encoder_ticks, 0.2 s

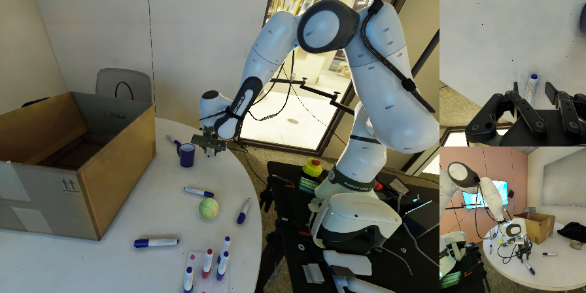R joints -6 39 -15 -120 -15 159 94, 523 -241 25, -5 -26 -97, 99 -14 -1, 52. Camera 445 532 553, 4 -85 -53, -98 -13 14
1983,2496,1875,686,1872,3853,3115,52

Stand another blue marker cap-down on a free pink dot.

1984,2508,1872,695,1881,3856,3132,52
